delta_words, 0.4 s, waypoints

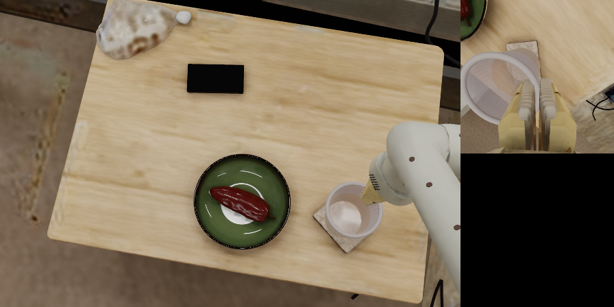R 269 1098 221, -12 99 -7, 82 13 55, 12. Camera 1233, 0 96 27, 100 0 0

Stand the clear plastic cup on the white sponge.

R right 2 down 17 near 3 tipnear 1 close 4
